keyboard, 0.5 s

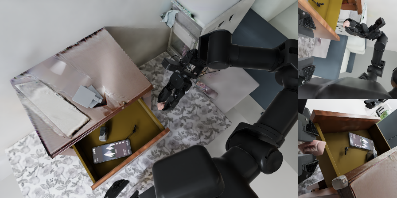R 63 739 226, -51 62 -59, -39 44 81, 23. L -65 709 -100, 68 14 72, 73 -17 -66, 40. Camera 1167, 0 94 33, 100 0 0

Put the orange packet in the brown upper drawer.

R> a86 r9 s78 i26 q17 j7 x23
